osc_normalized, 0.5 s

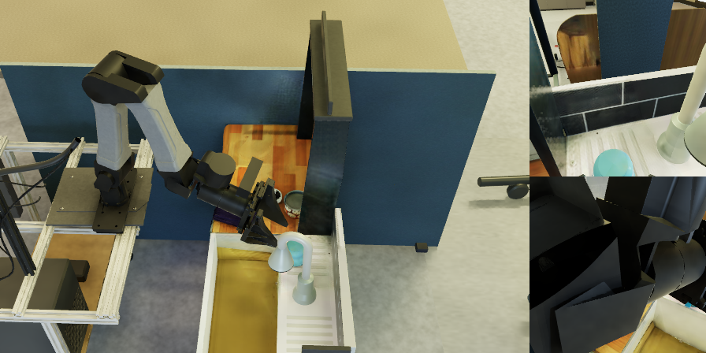R 389 -127 169, 92 -25 -30, -26 -97 0, 59. Camera 379 -948 1184, -2 70 -71, 100 3 0

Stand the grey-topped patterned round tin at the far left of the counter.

[-0.001, 0.019, 0.000, -0.002, 0.003, -0.002, -0.59]
